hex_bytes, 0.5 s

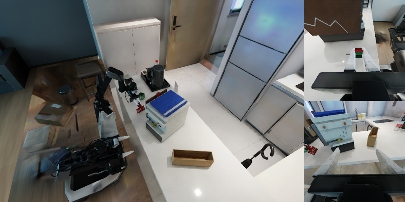R -147 860 466, 92 6 38, 37 10 -92, 101. L -120 938 915, 56 25 -79, -82 2 -58, 22. Camera 1055, 0 70 71, 100 0 0

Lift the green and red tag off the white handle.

8008008008008008000005CF87D7267E7748804FFF
